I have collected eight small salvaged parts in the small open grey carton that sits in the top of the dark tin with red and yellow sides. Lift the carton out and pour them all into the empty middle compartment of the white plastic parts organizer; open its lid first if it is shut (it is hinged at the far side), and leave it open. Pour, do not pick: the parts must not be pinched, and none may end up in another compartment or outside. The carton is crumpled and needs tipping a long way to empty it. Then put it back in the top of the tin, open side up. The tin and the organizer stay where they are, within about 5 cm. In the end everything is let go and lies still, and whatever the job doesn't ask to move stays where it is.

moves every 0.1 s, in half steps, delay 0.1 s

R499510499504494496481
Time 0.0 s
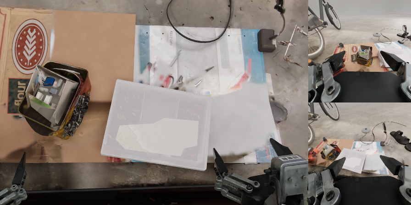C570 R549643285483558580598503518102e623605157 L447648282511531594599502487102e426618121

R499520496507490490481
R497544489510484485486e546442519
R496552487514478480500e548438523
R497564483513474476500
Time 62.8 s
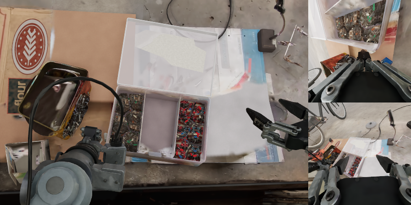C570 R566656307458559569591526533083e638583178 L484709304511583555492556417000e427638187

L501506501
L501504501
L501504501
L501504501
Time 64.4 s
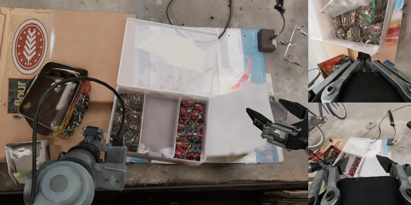C570 R566656307458559569591526533083e638583178 L484711305511583555492556418000e428638187

hold
L501500496
L501498493
L502498487497502500500
L502498484494502500500
L502498487
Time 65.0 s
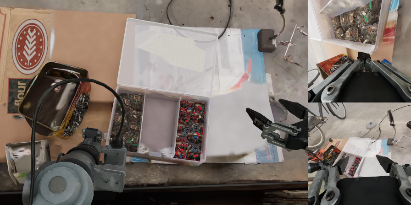C570 R566656307458559569591526533083e638583178 L484711302511584553491554416000e427638187

L500498489
L499498487497500500500
L499498487
L499498490497500500500
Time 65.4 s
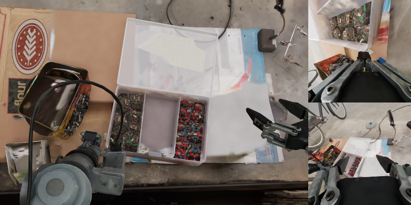C570 R566656307458559569591526533083e638583178 L484711300511585551491552415000e426638186

L499500487
L500498489497500500500
L500498486
L500498486497498500500
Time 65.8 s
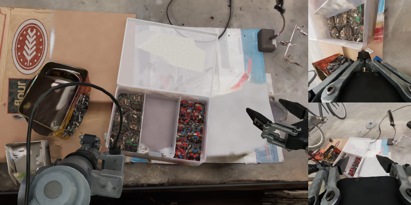C570 R566656307458559569591526533083e638583178 L483711298511586550491551414000e425638185

L502500487
L503498489497500500500
L502498487
L500498489e509504489
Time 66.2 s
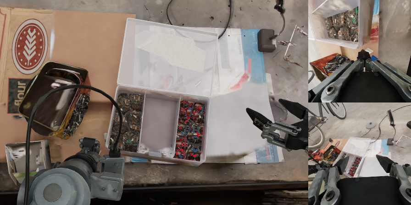C570 R566656307458559569591526533083e638583178 L483711295511587548491549413000e425638184

L502500487497498500500e511504486
L503498486
L500498489
L499498487497500500500
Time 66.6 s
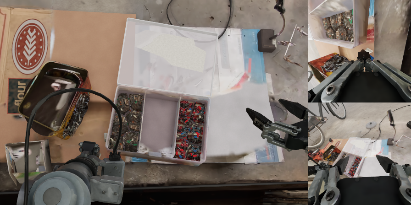C570 R566656307458559569591526533083e638583178 L483711292511588546492547412000e426638183

L499498487
L499498490497498500500
L500500489
L500498489497498500500e511504489
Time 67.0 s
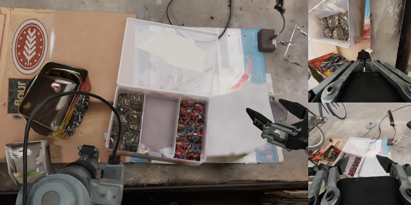C570 R566656307458559569591526533083e638583178 L483711290510589544493545411000e426638182

L500498489e513504487
L502498487497500500500
L500498486
L500498489499500501500
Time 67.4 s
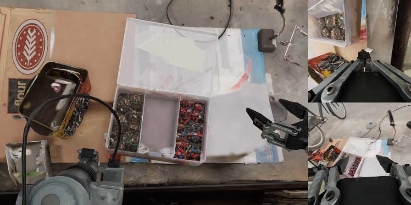C570 R566656307458559569591526533083e638583178 L483711287510590542493543410000e427639180

L500500489499498501500
L502498487497498500500
L502498487
L502498490
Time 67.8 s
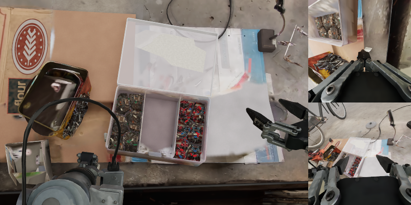C570 R566656307458559569591526533083e638583178 L483711285509591541494541409000e427639179

L500500492499500501500e511504489
L501498496e514504492
L503498500
hold
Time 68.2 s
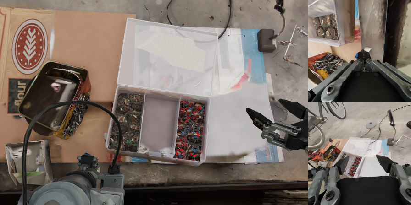C570 R566656307458559569591526533083e638583178 L482711284508591540493540409000e428639178

hold
L501498501
L501498501
L503496503
L503498503
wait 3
L500490508503500497500
L500482514507502496500
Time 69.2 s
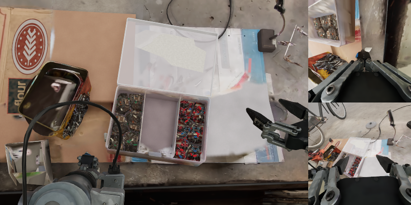C570 R566656307458559569591526533083e638583178 L483711284509591541493541409000e427639177

L494474531517506495500
L491474539521508493500
L490484527514504497500
L490490524511504497500
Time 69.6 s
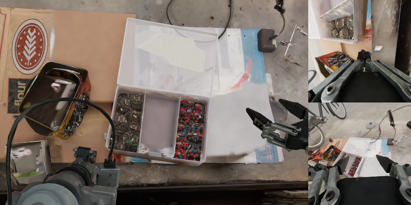C570 R566656307458559569591526533083e638583178 L481706291514585551492552415000e425638175

L491492525514506495500
L484496524513504496500
L487502515509504497500
L493500513507504499500
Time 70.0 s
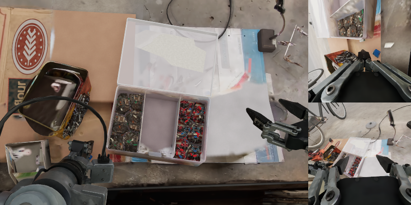C570 R566656307458559569591526533083e638583178 L481703297519579558490560421000e423637174

L490502513507502499500
L493502510506502497500e484494501
L491502508504502499500e483494503
L493500513506502500500
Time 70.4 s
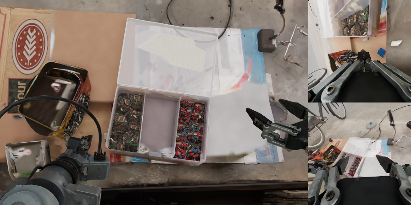C570 R566656307458559569591526533083e638583178 L479703299521576562490564424000e421637174

L498498510504502499500
L497502503
L496502501
hold
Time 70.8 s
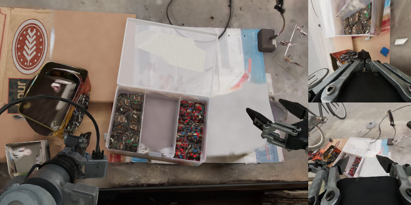C570 R566656307458559569591526533083e638583178 L479703301522575563490566425000e420637174

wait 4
L503504503
L508506506497502500500
L513506504
L514504506496502499500
L514508503493500499500
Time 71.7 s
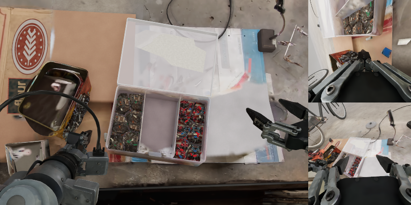C570 R566656307458559569591526533083e638583178 L480704302522576561489564424000e421637177

L514508506
L515508507496502499500
L514510506494502500500
L508504503
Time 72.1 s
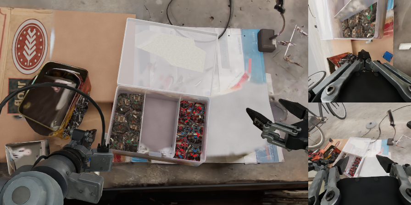C570 R566656307458559569591526533083e638583178 L482705304523578558489562422000e422637180

L513504502497500500500e497498517
L511508503494502500500e496498521
L513508507494502500500
L510508507494502500500
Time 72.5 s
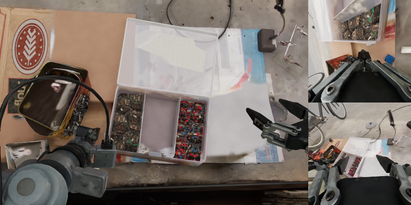C570 R566656307458559569591526533083e638583178 L484706305523579556489560421000e423637183

L516508504
L508506503
L511508500496500499500
L513510502494500500500e497496523
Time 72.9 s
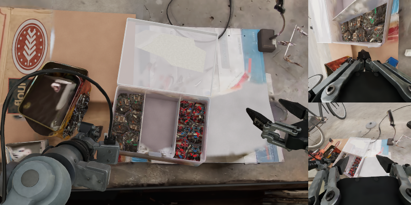C570 R566656307458559569591526533083e638583178 L485707306524581554489558419000e424637186

L516510504494502500500e497496525
L510510502
L507512499
L511514494497500500500
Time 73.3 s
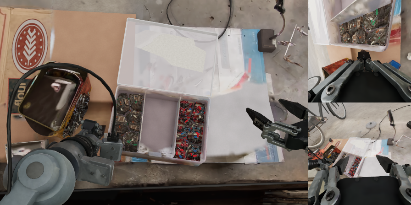C570 R566656307458559569591526533083e638583178 L487709306524582552488556418000e424637189

L507512493494500500500
L504508490e491496508
L502504487e486494505
L499502484497502503500
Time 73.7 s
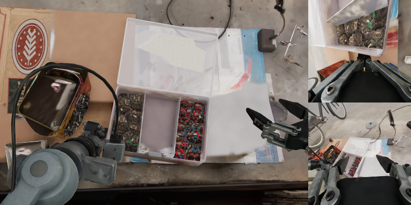C570 R566656307458559569591526533083e638583178 L488711305524583550488554416000e424637190

L503500483496500501500
L502498484
L500500483496500501500
L499502482
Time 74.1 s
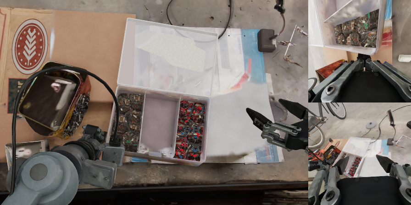C570 R566656307458559569591526533083e638583178 L487711302523585548488551415000e422636190

L500500483
L499500482497500503500
L499502482
L502500482496500501500
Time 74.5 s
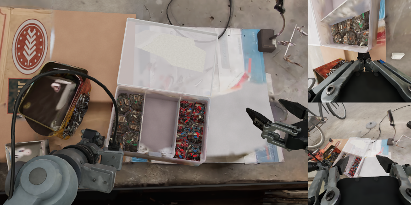C570 R566656307458559569591526533083e638583178 L487711300522586547488550414000e421636189

L499500482
L500500483497500503500
L500502480
L503500480
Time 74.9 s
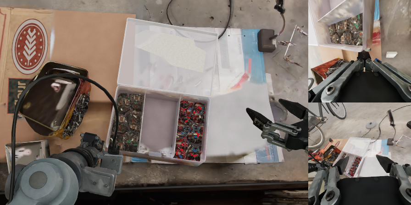C570 R566656307458559569591526533083e638583178 L486711297521587545488548413000e421636188

L500502480497498503500
L502502482
L504500482
L504500479499500501500
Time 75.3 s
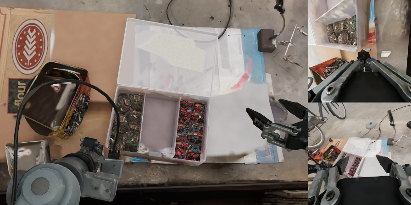C570 R566656307458559569591526533083e638583178 L486711294520587544488547413000e421636187

L502500484
L504500487
L502500490
L501502493
